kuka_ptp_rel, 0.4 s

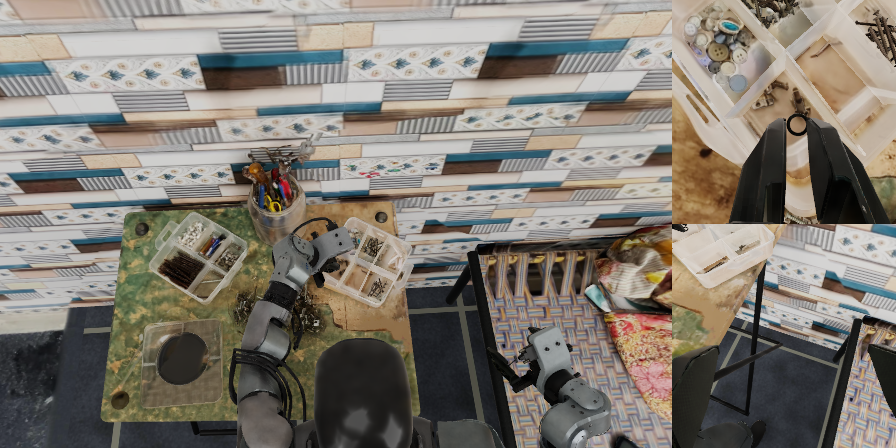R joints 9 -37 -67 -49 14 74 84, 177 -276 191, 74 34 -57, 39 -92 -4, 82. L joints -77 20 -36 51 2 36 -63, 387 30 52, 17 -51 -84, -94 -34 2, 11. Camera -38 52 1095, 45 -2 -89, -3 -100 1

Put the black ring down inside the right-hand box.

L: PTP_REL {A1 0.01, A2 -1.30, A3 0.21, A4 4.45, A5 0.19, A6 -3.63, A7 1.04}
L: GRIP(4.4)
